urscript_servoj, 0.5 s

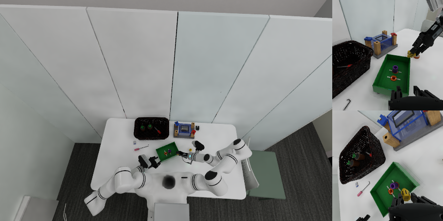R joints 55 67 -10 119 -27 -29 1, 257 -81 113, 33 55 -77, -22 -75 -63, 20. L joints 24 -86 -37 -117 -32 13 201, 202 77 112, 52 -60 -61, -76 -66 0, 29. Camera -141 22 1462, 50 1 -86, 3 -100 1
servoj([0.9647, 1.1771, -0.1801, 2.0779, -0.4798, -0.5083, 0.0128]) # right
rq_move(173) # right
servoj([0.4148, -1.5038, -0.6458, -2.0447, -0.5586, 0.2342, 3.5059]) # left
rq_move(136) # left

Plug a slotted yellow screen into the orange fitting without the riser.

servoj([1.2820, 1.3256, -0.1691, 1.8402, -0.0605, -0.2104, 0.2620]) # right
rq_move(255) # right
rq_move(138) # left
